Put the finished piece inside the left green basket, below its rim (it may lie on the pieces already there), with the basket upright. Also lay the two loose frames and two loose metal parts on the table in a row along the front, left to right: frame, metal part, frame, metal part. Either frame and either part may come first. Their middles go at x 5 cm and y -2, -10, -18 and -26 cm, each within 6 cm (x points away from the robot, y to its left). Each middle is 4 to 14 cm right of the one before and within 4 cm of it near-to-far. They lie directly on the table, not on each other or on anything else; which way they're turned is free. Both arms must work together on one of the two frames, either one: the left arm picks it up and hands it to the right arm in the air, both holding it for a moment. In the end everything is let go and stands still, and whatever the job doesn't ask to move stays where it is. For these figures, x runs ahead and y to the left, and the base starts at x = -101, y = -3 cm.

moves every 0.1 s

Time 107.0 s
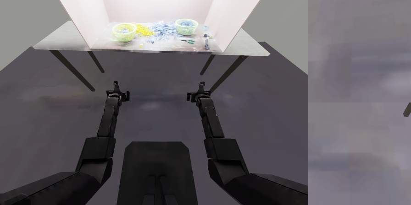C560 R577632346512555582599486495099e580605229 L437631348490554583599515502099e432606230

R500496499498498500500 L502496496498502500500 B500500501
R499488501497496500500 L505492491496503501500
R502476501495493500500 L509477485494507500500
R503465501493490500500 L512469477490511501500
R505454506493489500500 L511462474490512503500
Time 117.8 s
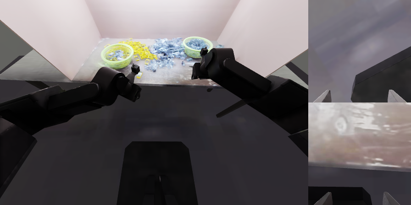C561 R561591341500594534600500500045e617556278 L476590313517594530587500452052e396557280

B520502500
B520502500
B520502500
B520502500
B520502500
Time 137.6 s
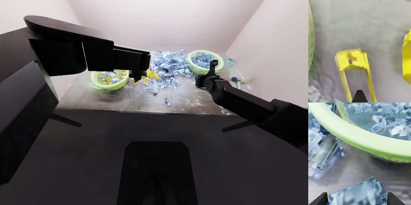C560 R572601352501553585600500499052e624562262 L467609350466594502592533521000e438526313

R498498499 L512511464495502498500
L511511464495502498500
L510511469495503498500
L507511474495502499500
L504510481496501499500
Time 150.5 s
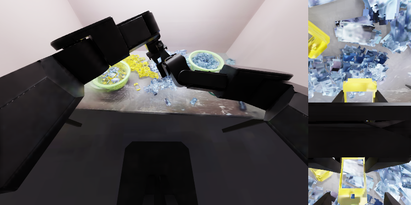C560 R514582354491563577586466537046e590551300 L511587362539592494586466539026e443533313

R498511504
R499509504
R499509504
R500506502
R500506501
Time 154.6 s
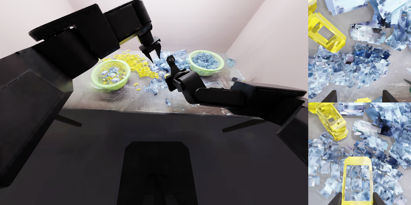C560 R521589335479565573588480543026e603558289 L502580364539592493585467540041e436527313

R522515466495498507490 L476488496502502500500
R517511476496499504490 L479489499
R513506478498499505490 L482490495503503502500
R514507475499498508490 L482492490504506503500
R521516465495497507490 L479491488505507503500
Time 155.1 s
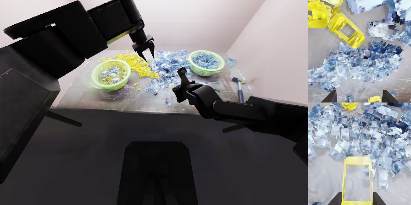C560 R528595322469566569588493546026e614563275 L493577361538592494587467536041e427525310

R519511477496499503490 L480493494504504502500
R514509482499499503490e517505473 L479495489506508504500
R511514480500498505490e517506468 L475496481508512506500
R516522477495500503490 L477495482507510505500
R516521486 L471495483508510506500
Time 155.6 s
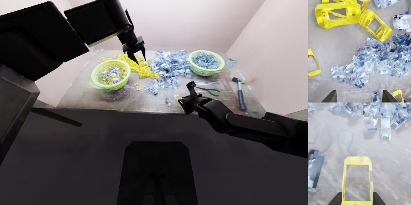C560 R535603312464566566588500548026e623565261 L481576356531595498593470522041e414522306

R508517494 L472495480510513507500
R507519494 L478495481507511505500
R510518495498501497490 L474496482507510505500
R508512499 L472497480509513507500
R505509499 L477497481507510506500
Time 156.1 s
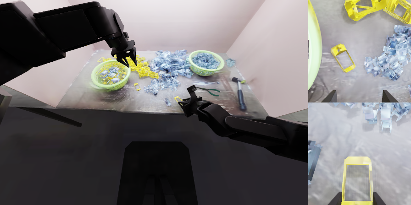C560 R536607311463565567588501548026e624566258 L469576347523597504597477501041e402519298

R505509498 L475496481507509505500
R504506499 L474496479509513506500
R504505498 L477496481507510505500
R504505498 L474497481507509505500
R503505498 L476497481509512506500
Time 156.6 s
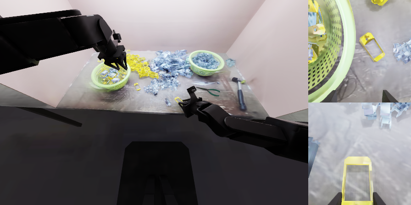C560 R537608310463565566588500548026e624566258 L458576340517598513597486481041e391516289

R503504499 L478497479506510505500
R502503500 L479497483505508504500
R502503500 L485497487506508504500
R502503500 L485497487505506504500
R502503500 L488497488504505503500
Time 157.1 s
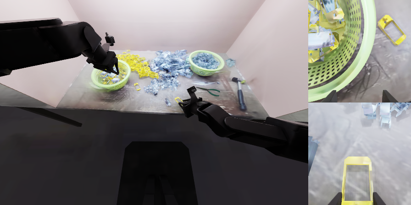C560 R537608310463565566588500548026e624566257 L450576334512597519595494469041e384513281

R502503500 L491497490504505502500
R502503500 L493497493503504502500
R502503500 L493497493503503502500
R501502500 L493497494503503502500
R501502499 L492497492503503502500
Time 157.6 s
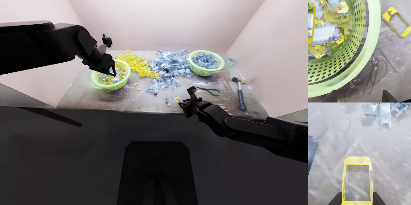C560 R537608310463565566587500548026e624565257 L446576332511597521593497464041e381512277

R501502499 L491497493503503502500
R501502499500500500519 L495497494502503501500
R501502500500500500519 L497497497
R499499500500500501514 L499497498
R495496500 L499497498
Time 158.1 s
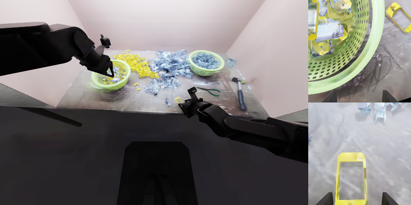C560 R538609310465566566588499547043e625565257 L445576331511597522592498462041e380512276

R495496499 L499497498
R495496499 L499497498
R496497500 L499498498
R497497500
R498498500
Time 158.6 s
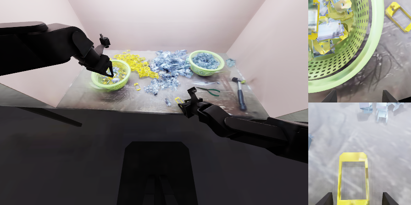C560 R538609310465566566588499548043e625565257 L445575330510597523592499461041e379512275

hold
hold
R499492501
R498484501
R486472506
R474463513503499501500
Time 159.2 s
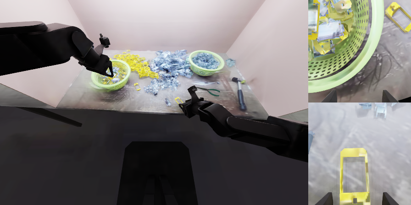C560 R537606310467570564589500546044e623565260 L445575330510597523592499461041e379512275

R459464518505498503500
R456475515504498503500
R460484515503498501500
R476489513503499500500
R478492515502500499500e476507517
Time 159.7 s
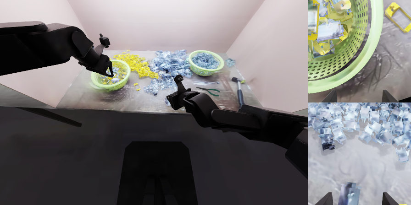C560 R520597315464568564588501548044e609571274 L445575330510597523592499461041e379512275

R473495516500501498500e469509521
R461492520500501500500
R474489517
R478494516501500498500
R475500516497501496500
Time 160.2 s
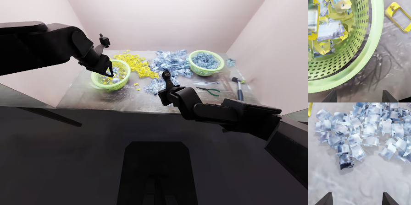C560 R509598319467573560588501547044e596573282 L445575330510597523592499461041e379512275

R462496522498501497500
R472493516
R477498515499501497500
R475501516497501495500
R462497521498501497500
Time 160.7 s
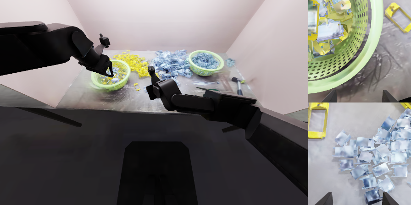C560 R494598325470578555589501546044e580572292 L445575330510597523592499461041e379512275

R472495514
R480498514498501498500
R482499515497501497500
R478496517500501497500
R478493512500501499500e476483515
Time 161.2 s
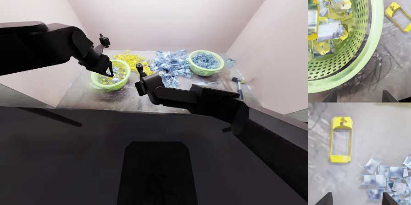C560 R483599329473582550589502546044e568570297 L445575330510597523592499461041e379512275

R485495511499501498500e482483514
R491494513502500497500
R490495509
R491496507500500499500
R490496507e489487509
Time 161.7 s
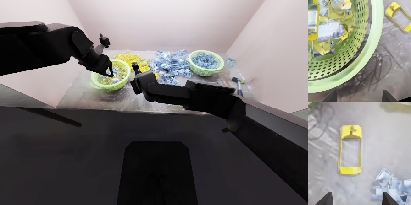C560 R479600331475584547589501546044e562567300 L445575330510597523592499461041e379512275

R490494509e489485510
R491492510502500499500
R492495506
R495495506
R497494505
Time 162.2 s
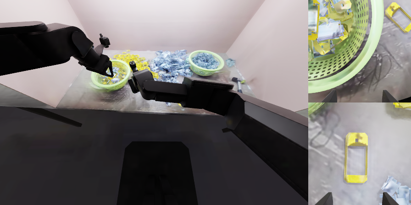C560 R476600333475585547589501545044e559564302 L445575330510597523592499461041e379512275

R498494505
R498494505
R498494505
R498495503
R498497501
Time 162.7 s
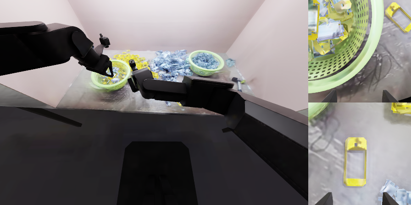C560 R476599334475584548589500545044e559563302 L445575330510597523592499461041e379512275

hold
hold
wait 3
R496505506
R493511511500501499500
R492519513
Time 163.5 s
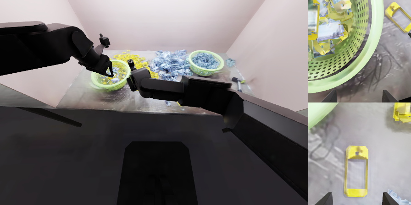C560 R473600337476583550589499546044e557563302 L445575330510597523592499461041e379512275

R492523514
R496525512
R499529507497502499500
R499525503
R499521500
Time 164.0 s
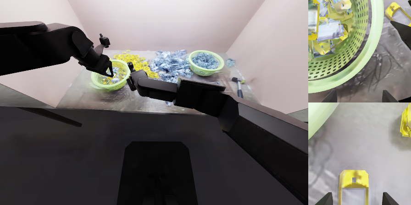C560 R471608343477583550589497545044e553566301 L445575330510597523592499461041e379512275

R499515497
R500511496
R500508495
R500507495
R500506495
R500507495
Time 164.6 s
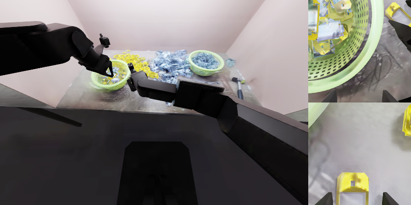C560 R471610344477583550589498545044e553567300 L445575330510597523592499461041e379512275

R500507495
R500506496
R500506496499500500469
R500506496499500500469
R503505498499500500483
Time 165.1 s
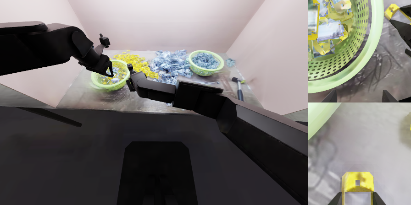C560 R470610343476583550589499545026e552568300 L445575330510597523592499461041e379512275

R504505499499500499488
R504505499499500499488
R502504499499500500488
R504495496
R505486493
R509470489
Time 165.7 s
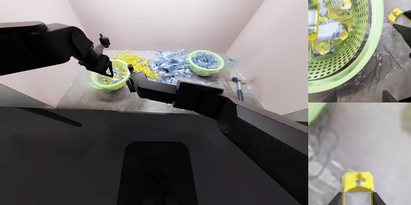C560 R471609339477586545590501544026e553567300 L445575330510597523592499461041e379512275

R510453489503499500490
R504458498506498501490
R498473505507497501490
R500490504504499500490
R501493505504500500490
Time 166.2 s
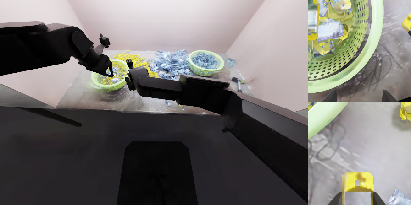C560 R472599336476585546589501545026e555563303 L445575330510597523592499461041e379512275

R501493506504500500490
R502494506
R502496504
R502496504
R501496503
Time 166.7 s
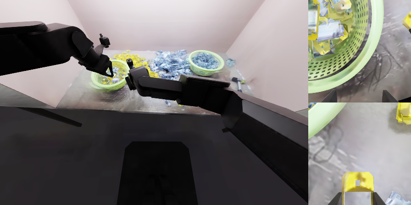C560 R473599336476585548589500545026e556562303 L445575330510597523592499461041e379512275

R500497502
R500498501
hold
hold
R505500495
R510501489
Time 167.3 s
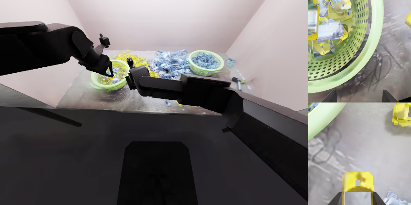C560 R474598336476584549590499545026e557562303 L445575330510597523592499461041e379512275

R518504479
R522506472
R520506472
R519509469497498501490e518501498
R520509467497499501490e518500498
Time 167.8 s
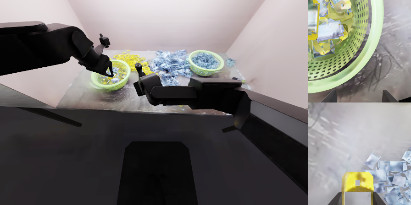C560 R485599326477583550590499543026e566562302 L445575330510597523592499461041e379512275

R521508467498498500490
R518508473
R515513475498498500490
R513516477497499500490
R508513483
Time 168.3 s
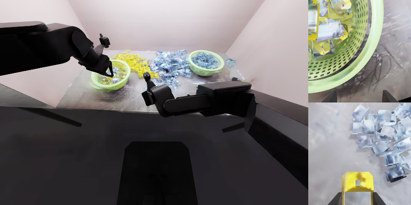C560 R494602316476583550590499544026e573564300 L445575330510597523592499461041e379512275

R504512487
R503514490
R504515490
R504514491
R503512492
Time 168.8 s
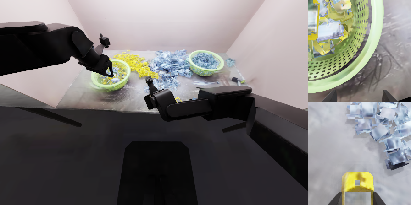C560 R495606314476583550590499544026e576567297 L445575330510597523592499461041e379512275

R502511492
R502512492
R501512493
R501510494
R501508495
